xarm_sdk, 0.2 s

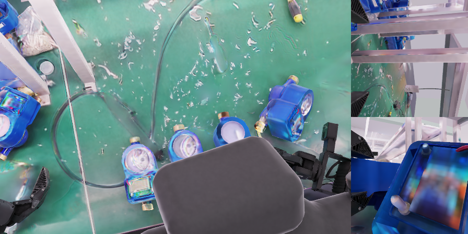R 201 -170 86, 52 85 -1, -1 0 -100, 54. L 295 337 237, 84 -53 -7, -54 -84 -1, 108. Camera 68 56 1176, 23 -6 -97, -24 -97 0
right.set_servo_cartesian([201.2, -170.4, 86.4, -90.4, 0.5, -31.5])
right.set_gripper_position(426)
left.set_servo_cartesian([294.7, 336.6, 237.0, -170.8, -85.9, -41.6])
left.set_gripper_position(849)

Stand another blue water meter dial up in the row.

right.set_servo_cartesian([198.2, -168.2, 87.4, -90.0, 1.1, -31.3])
right.set_gripper_position(106)
left.set_servo_cartesian([294.8, 336.7, 237.1, -171.1, -85.9, -41.2])
left.set_gripper_position(850)
